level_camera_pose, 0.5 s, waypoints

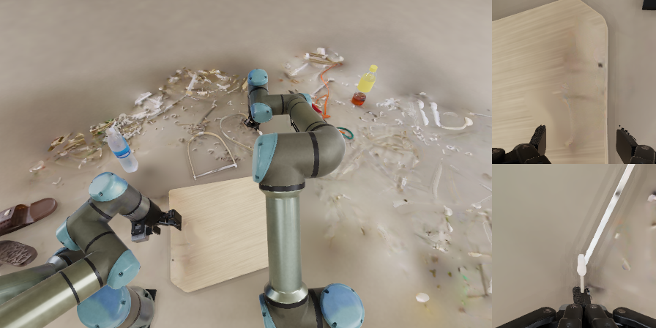R 68 981 866, 3 100 8, -80 7 -60, 1. L -236 885 332, 30 96 1, -95 30 -12, 70. Camera 1004, 2 83 56, 100 -2 0
R517745467503600508420507440001 L441721333530596501405530488070

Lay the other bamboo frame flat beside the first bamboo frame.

R517748466503600508420507440027 L441721333530596501405530488071
